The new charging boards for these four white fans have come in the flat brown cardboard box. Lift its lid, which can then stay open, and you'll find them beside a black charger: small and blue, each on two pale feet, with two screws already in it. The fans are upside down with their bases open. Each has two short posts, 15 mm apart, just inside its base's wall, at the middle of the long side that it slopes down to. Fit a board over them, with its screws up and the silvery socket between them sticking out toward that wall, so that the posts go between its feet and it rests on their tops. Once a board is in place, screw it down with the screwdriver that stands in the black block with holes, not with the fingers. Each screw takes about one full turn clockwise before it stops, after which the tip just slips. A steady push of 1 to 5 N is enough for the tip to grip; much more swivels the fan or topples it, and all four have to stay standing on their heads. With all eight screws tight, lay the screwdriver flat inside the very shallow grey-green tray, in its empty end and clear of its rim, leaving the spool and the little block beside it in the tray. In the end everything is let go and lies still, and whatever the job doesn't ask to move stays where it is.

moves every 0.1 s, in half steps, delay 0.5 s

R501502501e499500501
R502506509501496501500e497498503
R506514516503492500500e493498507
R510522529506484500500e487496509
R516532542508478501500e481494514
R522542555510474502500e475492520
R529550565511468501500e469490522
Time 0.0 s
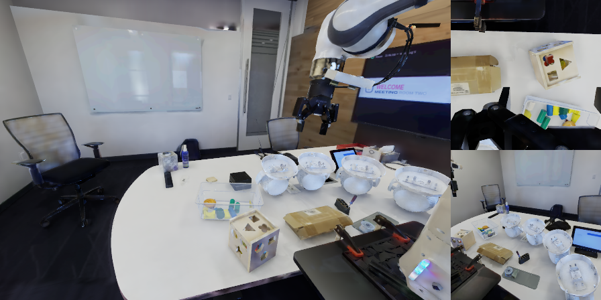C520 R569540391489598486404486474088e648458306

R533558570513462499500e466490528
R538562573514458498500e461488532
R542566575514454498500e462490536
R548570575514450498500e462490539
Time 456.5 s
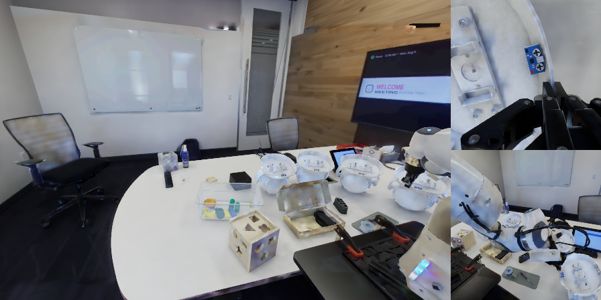C520 R745624459532591525417540461006e711499350

R481502482501494504495
R481504482501494504495
R484504485
R489502491
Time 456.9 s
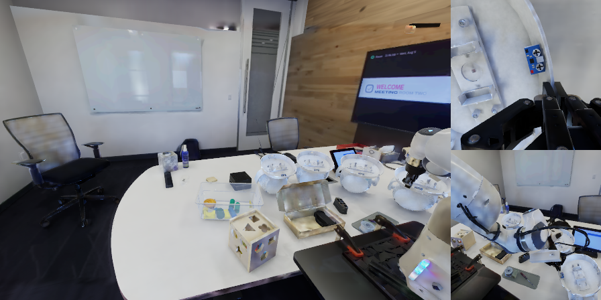C520 R745624459533591525418541460006e711499349

R495502497
hold
hold
hold
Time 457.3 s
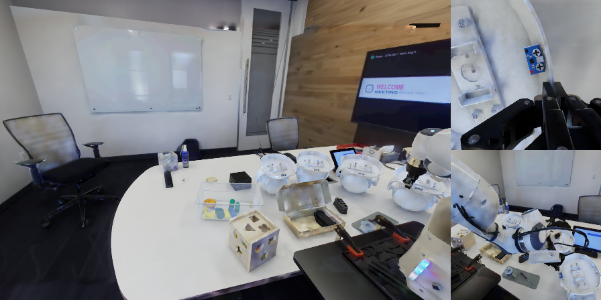C520 R743624458531591527418540458006e711498348

hold
hold
hold
hold
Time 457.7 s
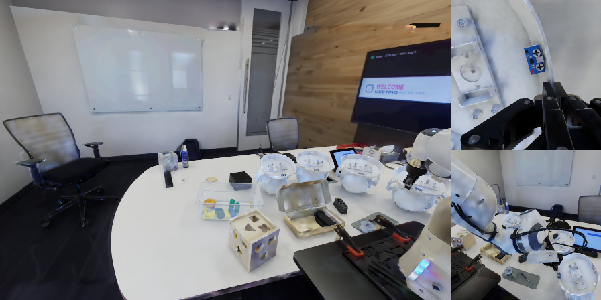C520 R742624457530591527418539457006e711498347

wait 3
R501502501500502500515
R501502501500502500515
R501502501500502500514
R502498506
R504494507
R504494507
R504494507
R502496506
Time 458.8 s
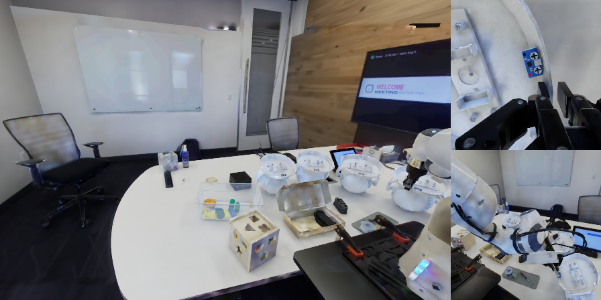C520 R742625456530592526418539458019e711498347

R500496503
R500498503
hold
R497490497
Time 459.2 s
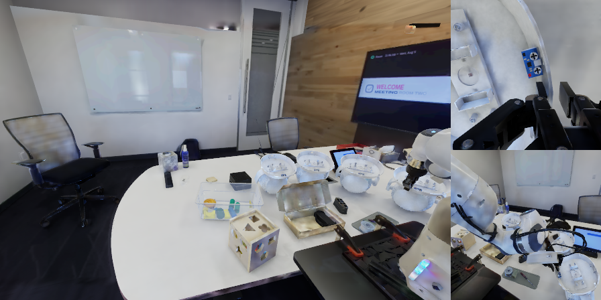C520 R742625456530592526418539458021e711498348

R493482493
R488462487
R482444476499498499500
R456424478499492499500
R433410479496484498500
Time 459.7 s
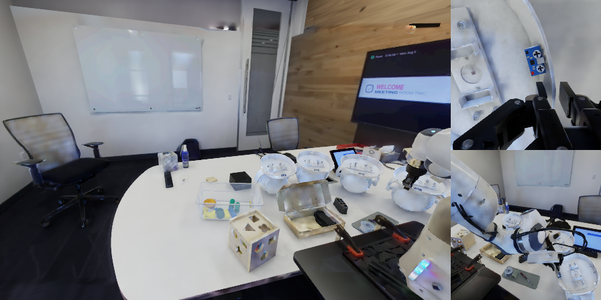C520 R742624457530591527418539458021e710498348

R418428495493480498500
R413452508492480497500
R412476519492480497500
R440492511492486497500
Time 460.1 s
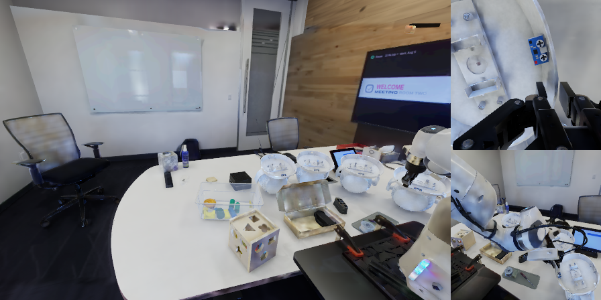C520 R741620459530591528418540459021e709496347

R442498516493486495500
R445498522493486495500
R434498531493486495500
R450498523493488495500
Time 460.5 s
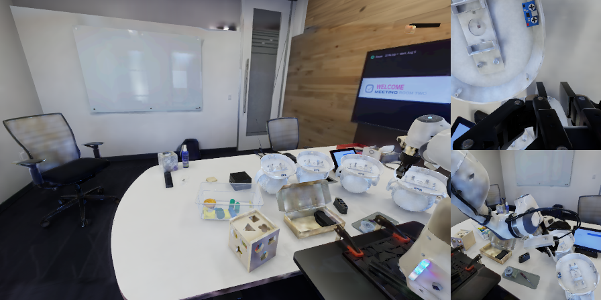C520 R729609462527591531421539454021e705488346

R447500528493488495500
R446500532493488495500
R438500542495488497500
R453502534495490497500
